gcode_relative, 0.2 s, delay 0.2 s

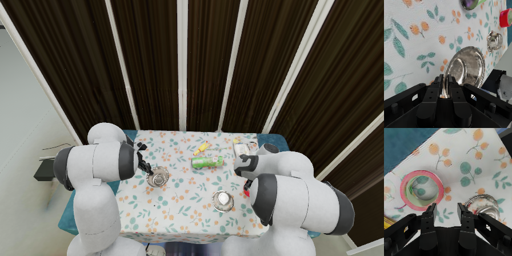R 414 -325 110, -5 7 -100, -78 62 8, 38. L 450 238 105, -20 -59 -79, -36 -70 61, 9. Camera -123 -19 1113, 69 3 -73, 7 -100 3

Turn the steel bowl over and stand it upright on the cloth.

T1 G91 G1 X-0.5 Y-0.7 Z0.0 A-0.2 B-0.2 C0.3 S37.9
T2 G91 G1 X0.1 Y0.2 Z-0.5 A0.3 B0.1 C-0.1 S0.0
